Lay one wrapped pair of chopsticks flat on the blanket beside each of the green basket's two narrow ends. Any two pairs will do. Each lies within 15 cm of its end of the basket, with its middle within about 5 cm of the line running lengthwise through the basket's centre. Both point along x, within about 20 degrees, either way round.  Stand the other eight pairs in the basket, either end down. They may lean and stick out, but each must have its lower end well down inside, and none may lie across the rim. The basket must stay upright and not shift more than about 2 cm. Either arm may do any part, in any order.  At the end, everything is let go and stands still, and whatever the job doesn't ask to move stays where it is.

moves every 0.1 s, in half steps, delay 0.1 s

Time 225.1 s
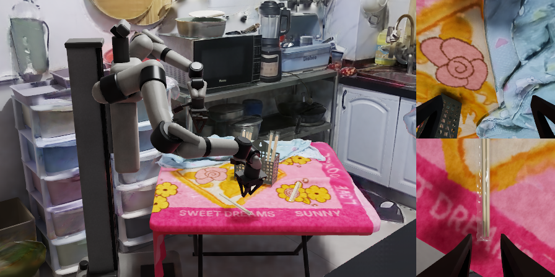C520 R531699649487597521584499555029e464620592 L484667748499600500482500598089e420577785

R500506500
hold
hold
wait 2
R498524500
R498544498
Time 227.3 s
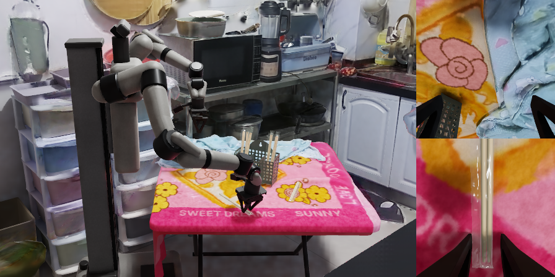C520 R531715648486597521583500555023e465628598 L484667748499600500482500598089e420577785

R500502500500500500484
R498502500500500500492
R498502500500502500492
R498502500500502500492
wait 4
R496478514
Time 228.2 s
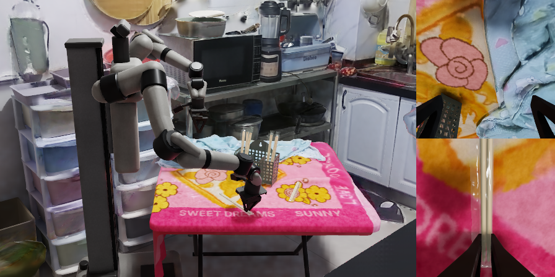C520 R531715649487597521584499555009e465628598 L484667748499600500482500598089e420577785

R492454525
R487448549500502500492
R484460556498504500492
R484468552500504498492
R486474555501508496492
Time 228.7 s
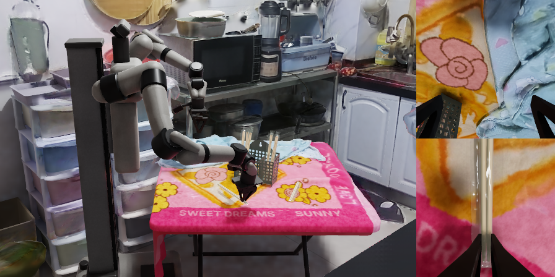C520 R528708658488597522586499551009e464627596 L484667748499600500482500598089e420577785

R485478562501514496492
R486484555501508496492
R487484561503508494492
R484490564501516494492
R484492552503510496492
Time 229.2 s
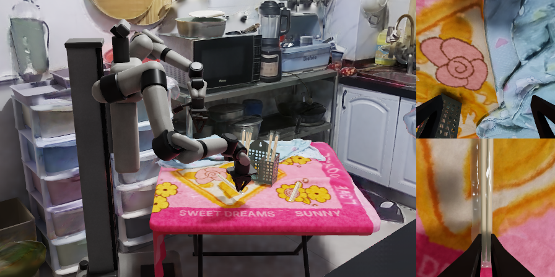C520 R525705671495597522591496541009e464630599 L484667748499600500482500598089e420577785

R483490558505508497492
R490492557501514492492
R483492572503516492492
R476492577505516495492
R484494564503518492492e510520540
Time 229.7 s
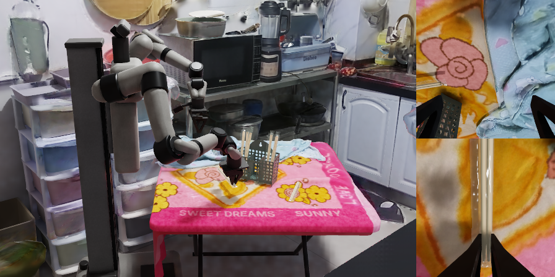C520 R520704685502597524595491529009e464636606 L484667748499600500482500598089e420577785

R487492563503516492492e510518542
R487494559503516494492
R496494552501518492492
R493498547501518492492
R483504546503516494492
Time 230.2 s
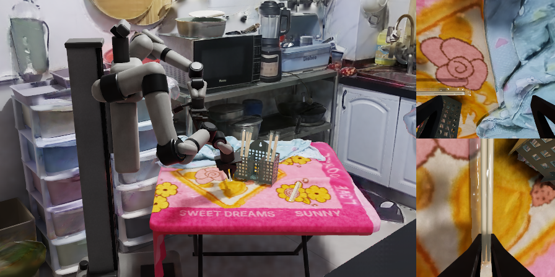C520 R517704698512596524598485512009e465642616 L484667748499600500482500598089e420577785

R488502539503518494492
R493500535501518494492
R495500523501510496492
R497498522503508496492
R500500516501512496492
